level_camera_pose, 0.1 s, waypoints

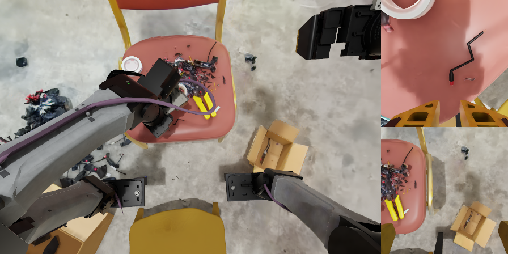R 256 285 212, -3 87 50, 100 -1 8, 94. L -77 548 128, 8 99 7, 68 0 -73, 18. Camera 607, 2 98 19, 100 -2 0
R564571303497587550600499508094 L481637282508599507568500427018

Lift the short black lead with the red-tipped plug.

L482641283508599507568500427018
